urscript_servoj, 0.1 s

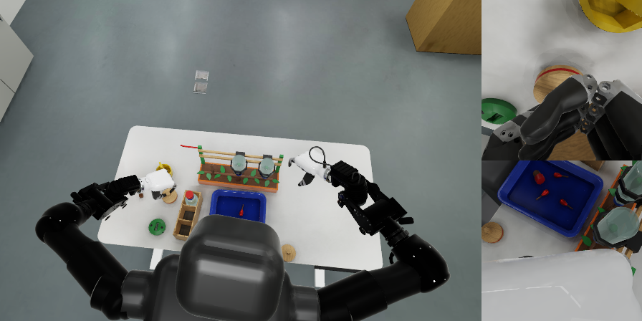R joints 78 -66 11 99 -84 24 3, 414 -205 249, -20 43 -88, 88 47 3, 66, tips -37 117 193, -32 202 194, -41 131 146, -61 134 136, -82 139 129. L joints -60 49 12 -71 106 16 -21, 380 273 44, -30 -28 -91, 69 -72 0, 15, tips 52 115 185, 56 168 196, 56 125 144, 76 130 135, 97 134 126. Camera -5 -34 1180, 44 2 -90, 8 -100 2
servoj([1.3670, -1.1475, 0.1876, 1.7222, -1.4588, 0.4232, 0.0507]) # right
rq_move(74) # right
set_thumb([-0.037, 0.117, 0.193]) # right
set_index([-0.032, 0.202, 0.194]) # right
set_middle([-0.041, 0.131, 0.146]) # right
set_ring([-0.061, 0.134, 0.136]) # right
set_little([-0.082, 0.139, 0.129]) # right
servoj([-1.0424, 0.8567, 0.2135, -1.2400, 1.8436, 0.2715, -0.3691]) # left
rq_move(216) # left
set_thumb([0.052, 0.115, 0.185]) # left
set_index([0.056, 0.168, 0.196]) # left
set_middle([0.056, 0.125, 0.144]) # left
set_ring([0.076, 0.130, 0.135]) # left
set_little([0.097, 0.134, 0.126]) # left

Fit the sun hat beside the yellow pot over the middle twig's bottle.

rq_move(61) # right
set_thumb([-0.037, 0.118, 0.193]) # right
servoj([-1.1486, 0.8930, 0.1850, -1.3185, 1.8263, 0.1632, -0.3703]) # left
rq_move(255) # left
